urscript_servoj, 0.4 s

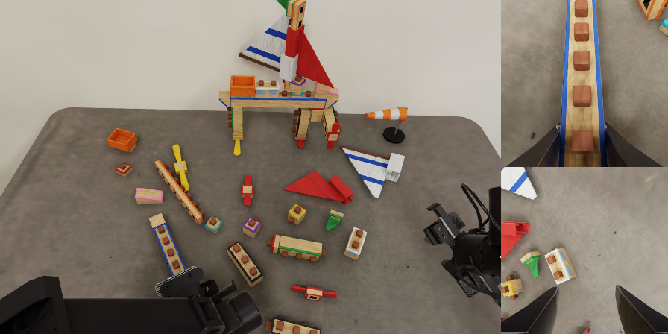R joints -6 63 60 -56 -4 52, 274 -320 182, 48 2 -87, -74 -53 -42, 44. L joints -59 102 47 -32 -49 -87, 251 137 19, 64 37 -68, 50 -87 0, 31. Camera 6 11 716, 65 0 -76, 2 -100 1
servoj([-0.1081, 1.0996, 1.0523, -0.9747, -0.0785, 0.9116]) # right
rq_move(127) # right
servoj([-1.0233, 1.7757, 0.8229, -0.5596, -0.8478, -1.5194]) # left
rq_move(165) # left

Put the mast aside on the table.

rq_move(124) # right
servoj([-1.0233, 1.7738, 0.8204, -0.5630, -0.8409, -1.5173]) # left
rq_move(125) # left
